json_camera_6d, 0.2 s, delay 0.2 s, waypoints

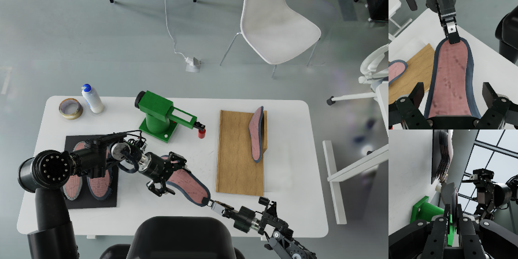R 41 244 992, -89 -36 29, -23 -20 -95, 11. L -41 181 997, 68 48 55, -59 80 3, 87. Camera 1179, 2 -40 -92
{"right": {"position": [0.041, 0.244, 0.992], "rotation": [-0.400, 0.912, -0.090, -0.234, -0.196, -0.952], "gripper": 0.011}, "left": {"position": [-0.041, 0.181, 0.997], "rotation": [0.423, 0.346, -0.837, -0.594, 0.804, 0.032], "gripper": 0.087}}

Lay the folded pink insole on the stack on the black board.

{"right": {"position": [0.041, 0.244, 0.992], "rotation": [-0.409, 0.908, -0.092, -0.233, -0.202, -0.951], "gripper": 0.000}, "left": {"position": [-0.040, 0.181, 0.997], "rotation": [0.427, 0.347, -0.835, -0.588, 0.808, 0.036], "gripper": 0.087}}
